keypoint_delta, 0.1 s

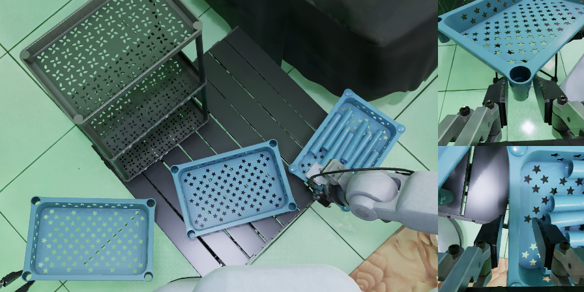R 250 1278 208, -11 97 21, 59 -10 80, 33. L -411 1149 -11, 55 64 54, 71 -1 -71, 24. Camera 1340, 0 97 24, 100 0 0

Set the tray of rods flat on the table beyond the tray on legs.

R503524499499501495506500502 L500500500483500517517500483
